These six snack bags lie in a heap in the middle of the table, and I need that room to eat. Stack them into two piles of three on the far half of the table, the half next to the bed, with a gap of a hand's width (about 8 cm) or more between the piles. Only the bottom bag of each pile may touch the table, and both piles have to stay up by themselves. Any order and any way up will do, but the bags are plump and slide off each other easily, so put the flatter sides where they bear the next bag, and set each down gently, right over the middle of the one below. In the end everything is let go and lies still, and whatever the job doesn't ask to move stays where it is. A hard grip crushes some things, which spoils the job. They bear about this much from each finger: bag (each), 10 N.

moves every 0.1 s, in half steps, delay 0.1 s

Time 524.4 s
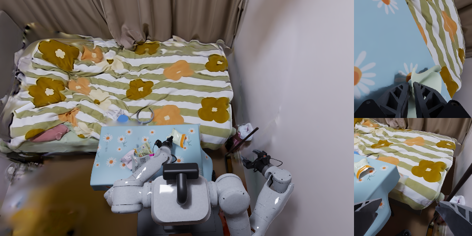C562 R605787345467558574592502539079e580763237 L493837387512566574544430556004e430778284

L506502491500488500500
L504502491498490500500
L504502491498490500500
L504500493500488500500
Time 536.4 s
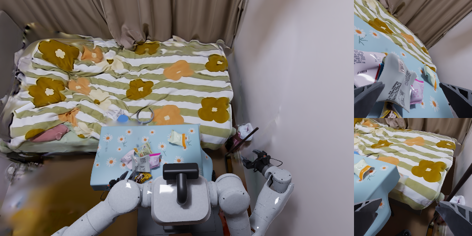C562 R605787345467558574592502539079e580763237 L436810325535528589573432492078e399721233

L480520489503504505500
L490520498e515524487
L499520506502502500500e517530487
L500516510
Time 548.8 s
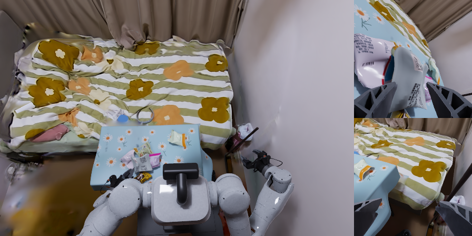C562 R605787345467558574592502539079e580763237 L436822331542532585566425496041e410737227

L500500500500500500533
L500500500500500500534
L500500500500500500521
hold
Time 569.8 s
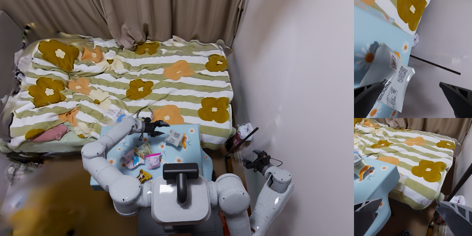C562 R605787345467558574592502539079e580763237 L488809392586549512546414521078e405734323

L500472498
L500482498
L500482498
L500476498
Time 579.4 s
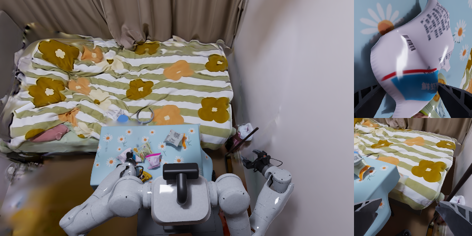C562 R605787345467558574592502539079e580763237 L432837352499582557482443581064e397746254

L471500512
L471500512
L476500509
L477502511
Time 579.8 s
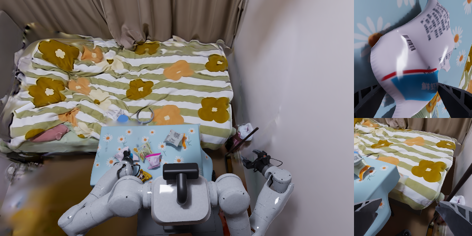C562 R605787345467558574592502539079e580763237 L427837355498582557483443580064e396745255

L478502516496500501500
L475500521
L474496523
L481500514498498502500
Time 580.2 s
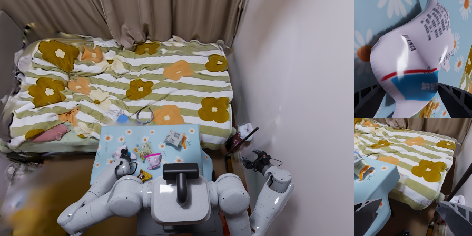C562 R605787345467558574592502539079e580763237 L423837358499583556483445582064e395746258

L484500519496498501500
L486500526494500501500
L485498532
L485498532496500501500
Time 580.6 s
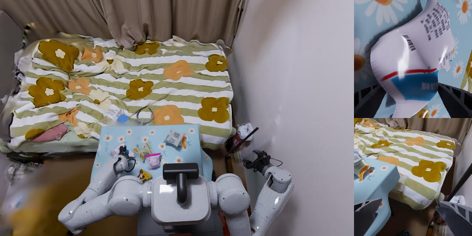C562 R605787345467558574592502539079e580763237 L419837362498585553483448583064e395747261

L489500520
L495498523496500501500
L498500526493500503500
L499496534495500503500
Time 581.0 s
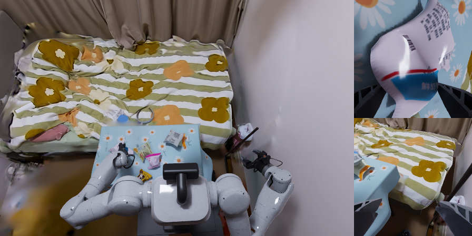C562 R605787345467558574592502539079e580763237 L418838366497587549484451586064e395749266

L499498534496500501500
L498500526
L501498525498500502500
L506500522496500501500
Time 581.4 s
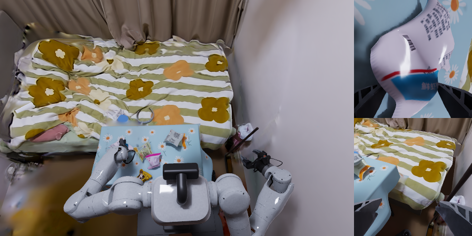C562 R605787345467558574592502539079e580763237 L418838371496589546484454587064e396752271

L507498526
L505500524496500499500
L504500521
L504498521
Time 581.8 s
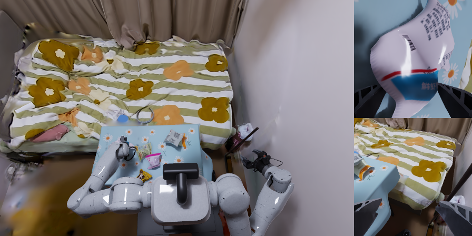C562 R605787345467558574592502539079e580763237 L419838376496590544484456588064e397754275

L503500513498500502500
L504500511
L503498515
L501500513
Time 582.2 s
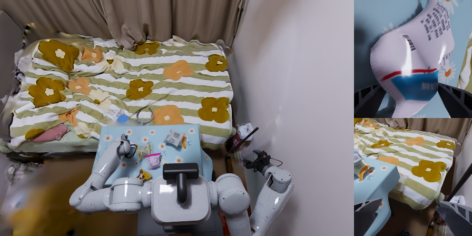C562 R605787345467558574592502539079e580763237 L420838378496590543484457589064e398755278

L501500513
L502500511
L504498511
L502500509
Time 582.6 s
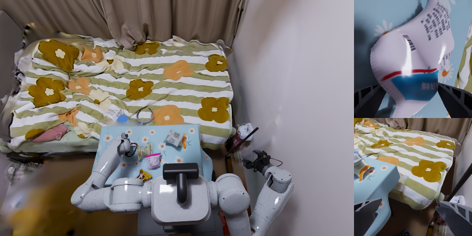C562 R605787345467558574592502539079e580763237 L420838380496590543484457589064e399756280

L502500509
L502500509
L504500511
L504500511
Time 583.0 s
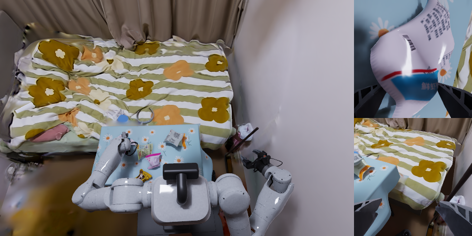C562 R605787345467558574592502539079e580763237 L420838382496590543484457589064e400757281

L502500509
L502498509
L502500509
L503500507
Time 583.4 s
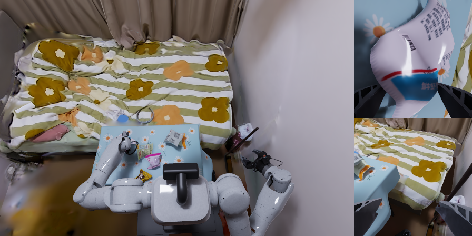C562 R605787345467558574592502539079e580763237 L421838384496590543484457589064e401757282

hold
hold
hold
hold
L500500502498500500514
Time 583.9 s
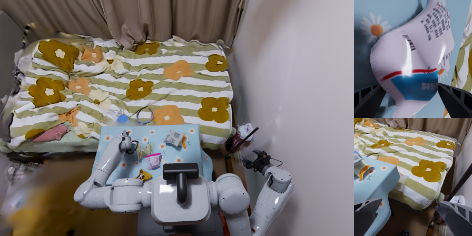C562 R605787345467558574592502539079e580763237 L421838384496590543484457589064e401758283

L500500502498500500514
L500498502500500500510
hold
hold
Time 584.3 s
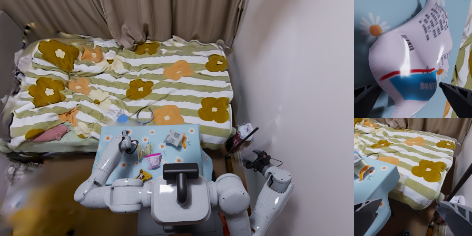C562 R605787345467558574592502539079e580763237 L421838384496591542484458589078e401757283

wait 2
L501488494
L500478490
L501472488
L501472488
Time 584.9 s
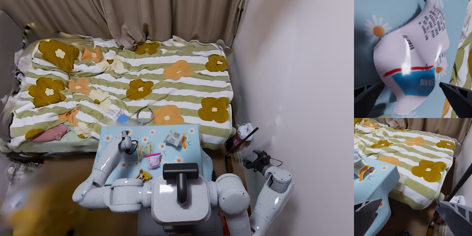C562 R605787345467558574592502539079e580763237 L421834383495591542484458589078e399756282

L502478490
L499478494
L501474496
L498468498
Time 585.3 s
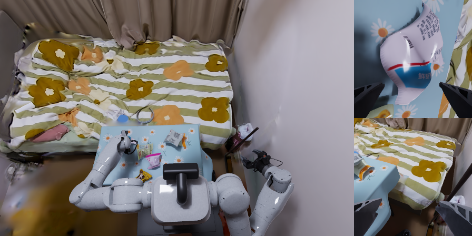C562 R605787345467558574592502539079e580763237 L421829381495591542484458589078e397753281

L500468498
L500470498
L500470498
L498470498
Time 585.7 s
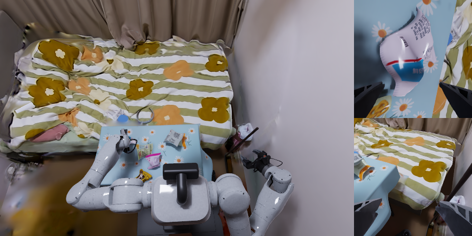C562 R605787345467558574592502539079e580763237 L421823381496591542484458589078e395751280

L498480498
L500492500
hold
hold
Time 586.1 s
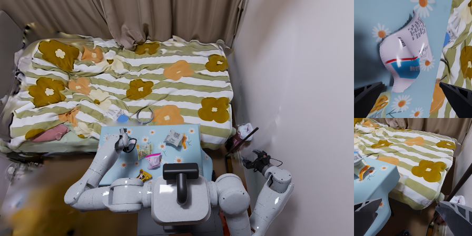C562 R605787345467558574592502539079e580763237 L421821380496590542485457589078e394749280

hold
L496500499502500502500e498498498
L482498496504508509500e496492491
L467496493506518520500e490484479
L453494490510526529500e486476472
L454490488511538535500e481466467
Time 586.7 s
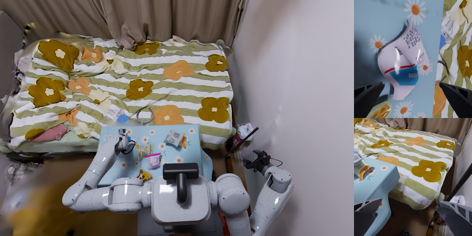C562 R605787345467558574592502539079e580763237 L415820380489587548500452588078e392746277

L459486481507548542500e479456467
L472482478506558546500e476448468
L494486472502570546500e475440472
L519494461496580546500e478434481
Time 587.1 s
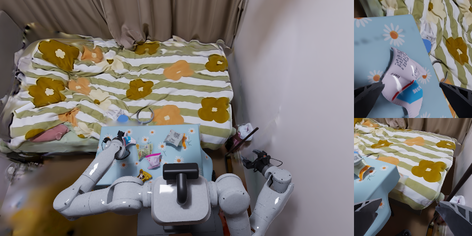C562 R605787345467558574592502539079e580763237 L409816377485580559551456574078e388736272

L542502450492586547500e479430491
L565514434484592544500e481430504
L581526417477596540500e484434515
L587534400472598535500e488440526
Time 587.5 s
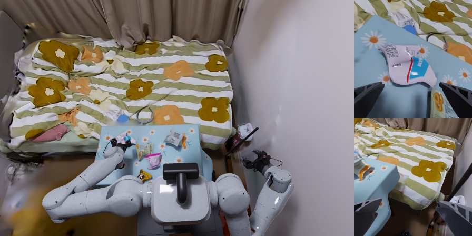C562 R605787345467558574592502539079e580763237 L421818365498582557596485525078e385723272

L587542384468596532500e492448535
L579544374469592530500e496458546
L571540370468586526500e498472545
L558534374469576522500e501478549
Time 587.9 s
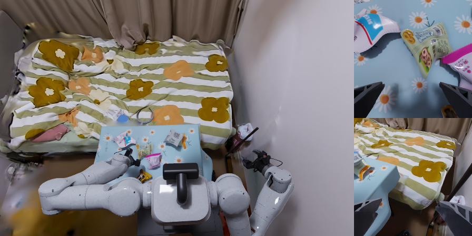C562 R605787345467558574592502539079e580763237 L437826341510593535591505460078e383715279

L544524385473570521500e504486548
L535518397476560515500e506494540
L528512420481546510500e505500534
L519508443486532509500e504502528
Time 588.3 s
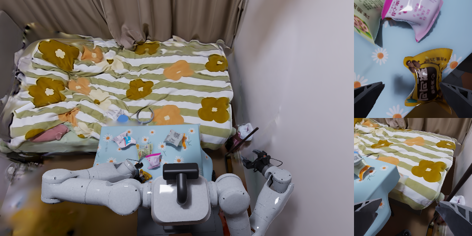C562 R605787345467558574592502539079e580763237 L443829321509599515565506424078e384712287

L512504466493520505500e502502517
L505500487498508502500e501500506
L501500494
hold
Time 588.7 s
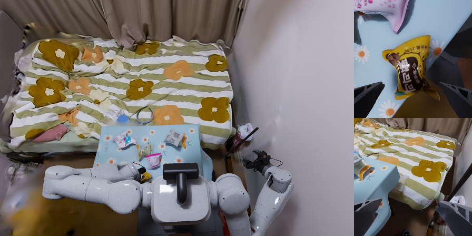C562 R605787345467558574592502539079e580763237 L445830317507599511559505419078e384712290

hold
hold
hold
L502510500500502500495
L502520502500502500495
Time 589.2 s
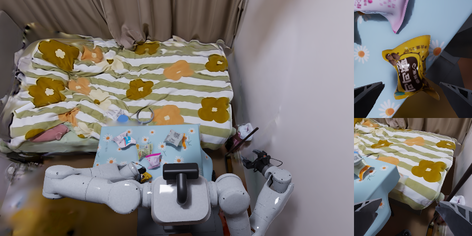C562 R605787345467558574592502539079e580763237 L446830317508599511558504419076e385713292

L498524502502502500494
L498522500
L498520500
L498518502
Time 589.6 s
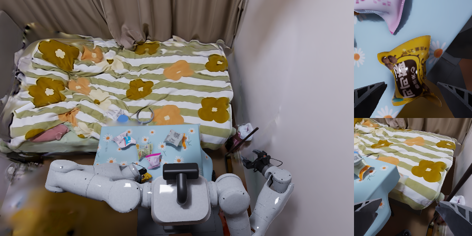C562 R605787345467558574592502539079e580763237 L446835317508599512557505418071e386713297

L498512502
L498512500
L500512502
L498512502
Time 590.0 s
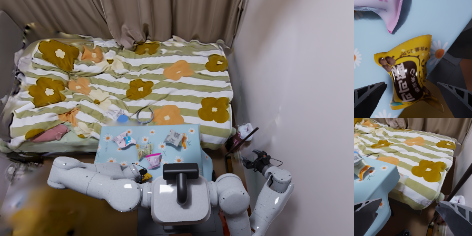C562 R605787345467558574592502539079e580763237 L446837317508599511557505418071e387714300

L498512502
L498510502
L498510502
L497510503
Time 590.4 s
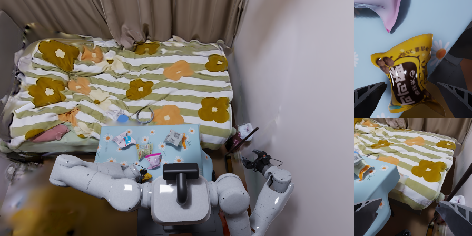C562 R605787345467558574592502539079e580763237 L446839318508599512557505418071e388715302

L498510502
L498510502
L500510502
L498510502
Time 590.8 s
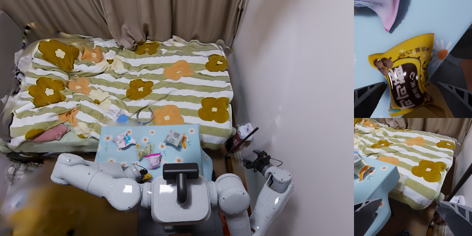C562 R605787345467558574592502539079e580763237 L446841318508599511557505418071e389716304

L498510502
L497510503
L499508504
L498504502502500502495
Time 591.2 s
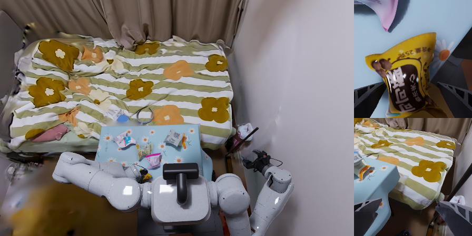C562 R605787345467558574592502539079e580763237 L446842318508599511557505418071e389717306

L498502500502500500495
L500502500500500500494
L498500500500500500494
L498500500500500500494
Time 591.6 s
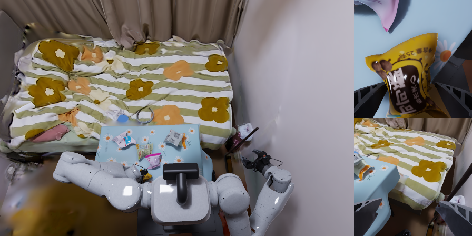C562 R605787345467558574592502539079e580763237 L446842318507599512557506418062e390717306

L498500500500500500494
L498500500500500500494
L500500500500500500494
L500500500500500500494
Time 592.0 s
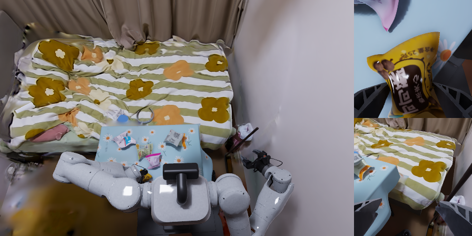C562 R605787345467558574592502539079e580763237 L446842318507599512557506418054e390717306

L500500500500500500494
L500500500500500500494
L500500500500500500494
L500500500500500500494
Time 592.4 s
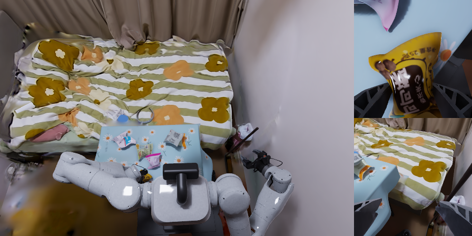C562 R605787345467558574592502539079e580763237 L446842318507599512557506418048e390717306

L500500500500500500494
L500500500500500500494
L500500500500500500494
L500500500500500500494
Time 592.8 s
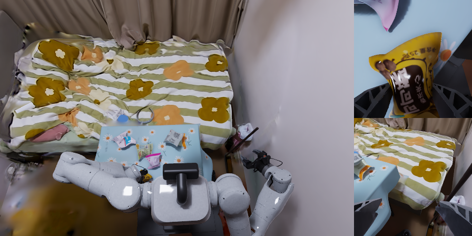C562 R605787345467558574592502539079e580763237 L446842318507599512557506418044e390717306

L500500500500500500495
L500500500500500500507
hold
hold
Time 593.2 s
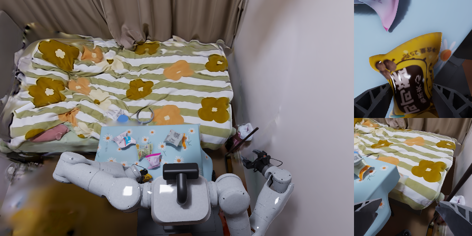C562 R605787345467558574592502539079e580763237 L446842318507599512557506418044e389717305

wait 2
L500488500
L500476500
L502470502
L502470502
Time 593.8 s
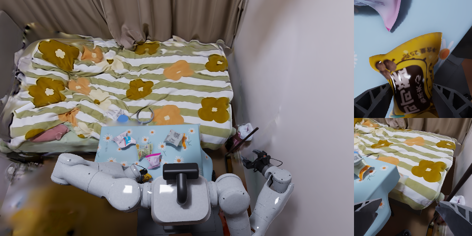C562 R605787345467558574592502539079e580763237 L446839318507599512557506418044e388715302

L502470502
L504470501
L504470501
L503470503
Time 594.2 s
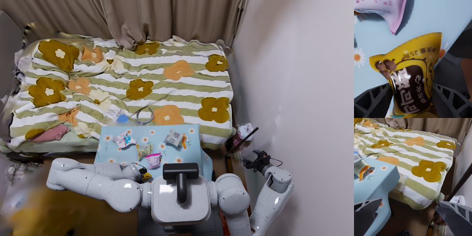C562 R605787345467558574592502539079e580763237 L446833318507599512557506418044e386713296

L502468502
L502468502
L503468503
L503468503e494500460
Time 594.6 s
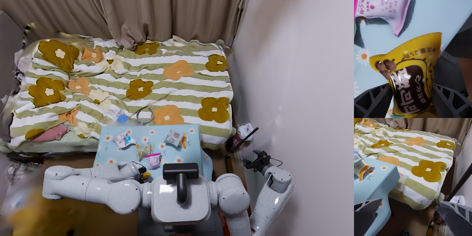C562 R605787345467558574592502539079e580763237 L445827318507599512557506418044e384712288

L503472503e496504462
L503484505
L503496505
hold
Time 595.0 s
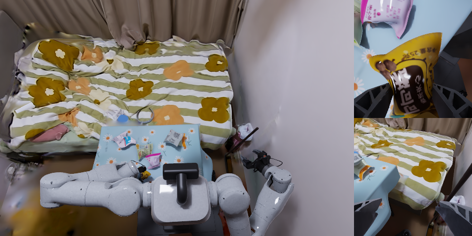C562 R605787345467558574592502539079e580763237 L446824318507599512557506418044e383712282

Le499506494
Le499506494
hold
hold
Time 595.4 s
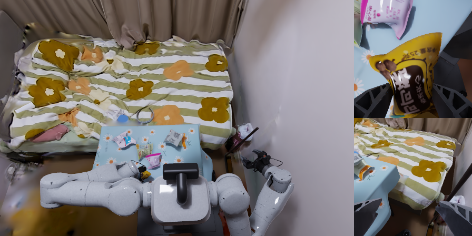C562 R605787345467558574592502539079e580763237 L446824318507599512557506418044e383713282

hold
L500500502e501500504
L496502509500496500500e501498506
L490506518500488500500e500498508
L483508529502482498500e500498508
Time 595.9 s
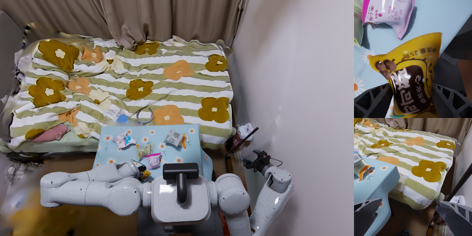C562 R605787345467558574592502539079e580763237 L445824320507599512561505421044e383712284

L479510540502478498500e502498511
L472510551502474498500e501498513
L470510563505468497500e503500515
L466508572507464495500e502500517
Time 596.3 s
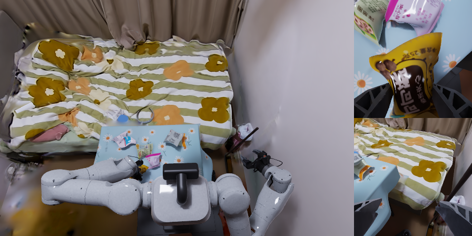C562 R605787345467558574592502539079e580763237 L441826329507599515575505434044e384712286

L464506582509458496500e504502519
L460502590509454496500e504504521
L459500593510450494500e505506524
L456498597512446492500e505508524
